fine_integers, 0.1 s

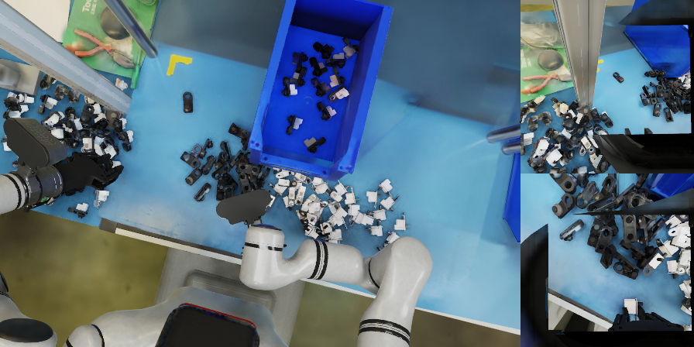R 171 -55 16, -8 -4 -100, 51 -86 -1, 20. L 261 287 121, 36 -35 -87, -42 -89 18, 30. Camera 276 -13 979, 5 1 -100, 25 -97 0
17126,-5469,1597,30108,8173,-1389,2043,26087,28702,12065,27355,-5454,6291,2978

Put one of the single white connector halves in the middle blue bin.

17127,-5471,1595,30106,8180,-1391,0,26982,23220,11007,27996,-5988,3947,2870
